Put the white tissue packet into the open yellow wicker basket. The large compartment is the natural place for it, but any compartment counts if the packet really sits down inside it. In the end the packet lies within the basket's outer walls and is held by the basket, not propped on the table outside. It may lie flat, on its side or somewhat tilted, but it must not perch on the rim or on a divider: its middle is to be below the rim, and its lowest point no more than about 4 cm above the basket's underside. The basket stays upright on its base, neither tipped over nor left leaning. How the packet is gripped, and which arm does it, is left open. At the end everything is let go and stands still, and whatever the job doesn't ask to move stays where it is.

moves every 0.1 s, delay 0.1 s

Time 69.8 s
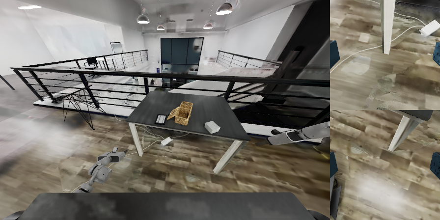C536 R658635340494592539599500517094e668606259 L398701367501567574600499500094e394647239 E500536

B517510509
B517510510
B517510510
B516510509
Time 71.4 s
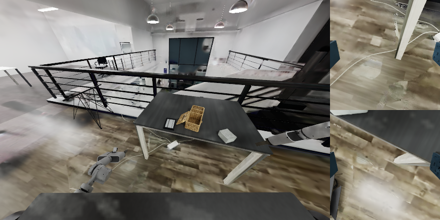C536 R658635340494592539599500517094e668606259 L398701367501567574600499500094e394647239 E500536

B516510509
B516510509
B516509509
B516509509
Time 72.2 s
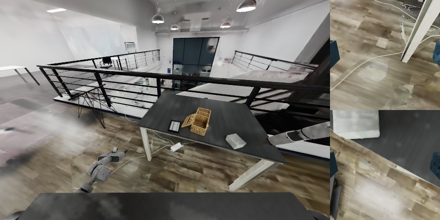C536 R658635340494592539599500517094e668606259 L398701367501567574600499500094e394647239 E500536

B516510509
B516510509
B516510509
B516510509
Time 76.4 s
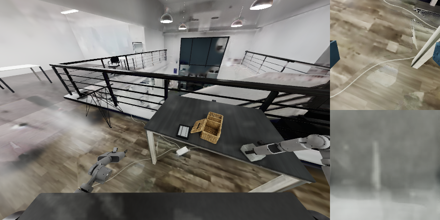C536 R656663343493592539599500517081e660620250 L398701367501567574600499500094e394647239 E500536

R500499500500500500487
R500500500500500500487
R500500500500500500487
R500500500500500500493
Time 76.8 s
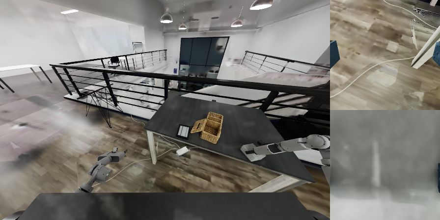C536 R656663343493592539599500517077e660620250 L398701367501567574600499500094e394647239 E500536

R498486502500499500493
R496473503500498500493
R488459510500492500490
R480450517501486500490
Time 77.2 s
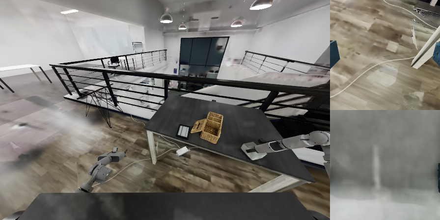C536 R654656343492592538598500521076e662616254 L398701367501567574600499500094e394647239 E500536

R476447522501484500490
R473448523500483500490
R465457530501482500490
R459467536501481500490
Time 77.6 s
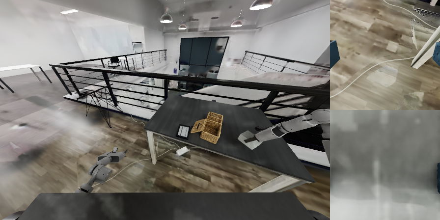C536 R643636352482592535590501544076e663603271 L398701367501567574600499500094e394647239 E500536

R454483539501482500490
R451495540501483500490
R450504540500483500490
R449508539500484501490
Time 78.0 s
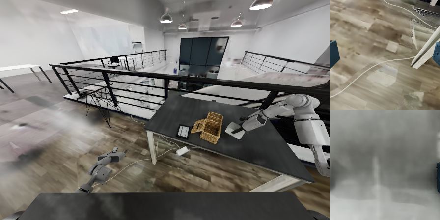C536 R624631368474592529575500566076e652597290 L398701367501567574600499500094e394647239 E500536

R451506539500485501490
R453506538500485500490
R462504530500488500490
R470502523500491500490
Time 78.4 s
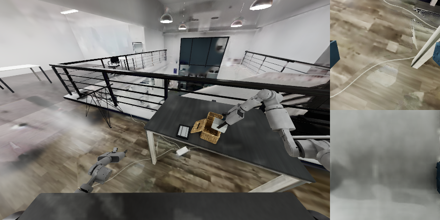C536 R604635384467592523558501581076e636592305 L398701367501567574600499500094e394647239 E500536

R485501512500495500490
R495500503
hold
hold
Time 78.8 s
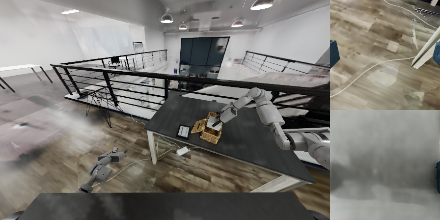C536 R598635388466592521553501585076e630588309 L398701367501567574600499500094e394647239 E500536

hold
R503506504
R506512508
R505517506
R502519502
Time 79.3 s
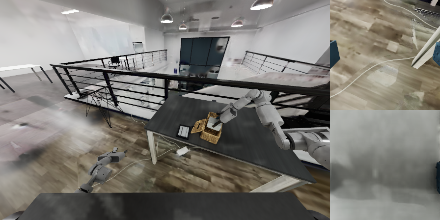C536 R600638390466592521553501585075e629588310 L398701367501567574600499500094e394647239 E500536

R500525501
R500531500
R500534499
R500534499
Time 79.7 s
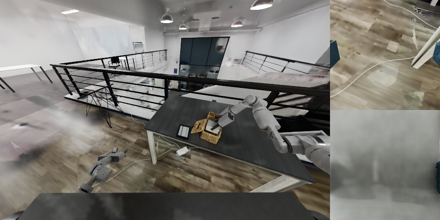C536 R600649391466592521553500585075e629592308 L398701367501567574600499500094e394647239 E500536

R499526500
R500517500
R500512500
R500510500
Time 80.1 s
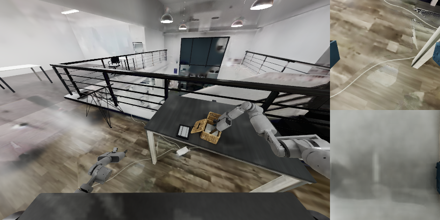C536 R600659391466592521553501585075e628596307 L398701367501567574600499500094e394647239 E500536

R500506500
hold
hold
hold
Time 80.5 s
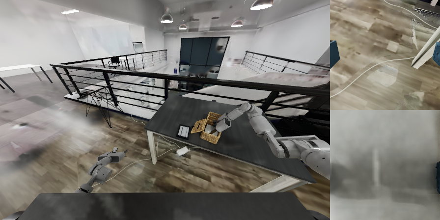C536 R600661391466592521553500585076e627597307 L398701367501567574600499500094e394647239 E500536

R500500500500500500520
R500500500500500500520
R500500500500500500511
hold
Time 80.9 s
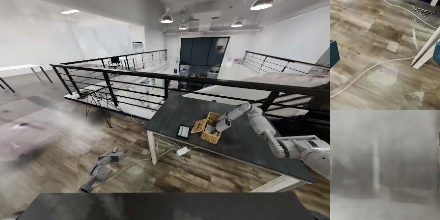C536 R600661391466592521553500585094e627597307 L398701367501567574600499500094e394647239 E500536

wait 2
R500487500
R500474500
R500463501
R500459500
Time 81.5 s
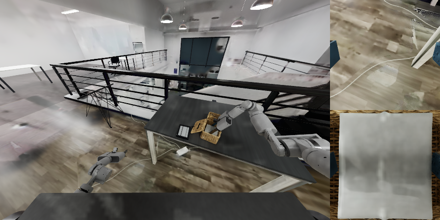C536 R600655390466592520553501585094e628594308 L398701367501567574600499500094e394647239 E500536

R503450498
R507445496
R509455496
R509465496
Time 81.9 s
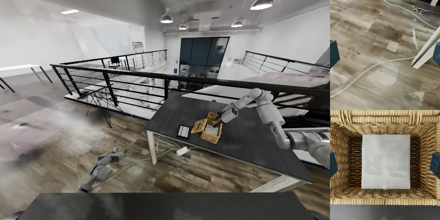C536 R602634389466592520552501585094e630586310 L398701367501567574600499500094e394647239 E500536

R505482497
R501495500
hold
hold
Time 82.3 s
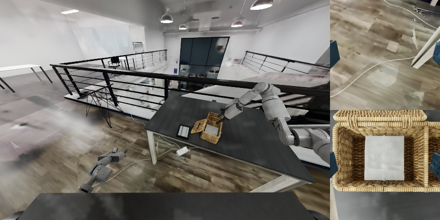C536 R604627389466592521553500585094e631582311 L398701367501567574600499500094e394647239 E500536

hold
hold
hold
hold
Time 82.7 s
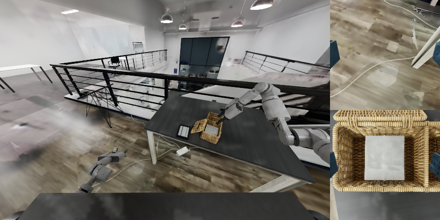C536 R604627388466592521553500585094e631582311 L398701367501567574600499500094e394647239 E500536

hold
hold
hold
hold
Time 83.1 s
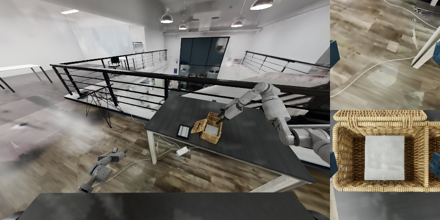C536 R604627388466592521553500585094e631582311 L398701367501567574600499500094e394647239 E500536

hold
hold
hold
hold
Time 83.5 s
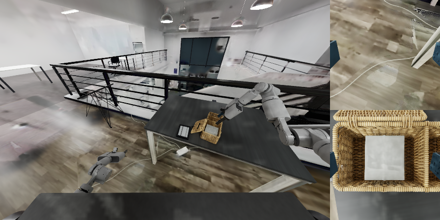C536 R604627388466592521553500585094e631582311 L398701367501567574600499500094e394647239 E500536

done
